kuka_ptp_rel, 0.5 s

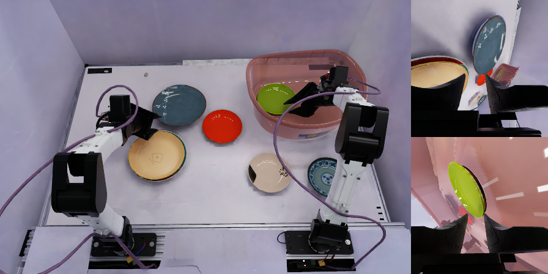R joints -11 126 91 -27 -38 40, 492 -283 60, 49 52 -70, -47 -52 -72, 40. L joints -1 92 53 -8 13 -70, 404 225 95, 66 -23 -72, 63 -35 69, 50. Camera -171 20 961, 51 2 -86, 0 -100 -3

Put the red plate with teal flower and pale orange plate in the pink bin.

R: PTP_REL {A1 9.00, A2 -12.57, A3 4.68, A4 -11.21, A5 3.62, A6 -30.40}
R: GRIP(49.8)
L: PTP_REL {A1 14.61, A2 -13.31, A3 -3.57, A4 -3.14, A5 -2.87, A6 22.72}
L: GRIP(76.3)
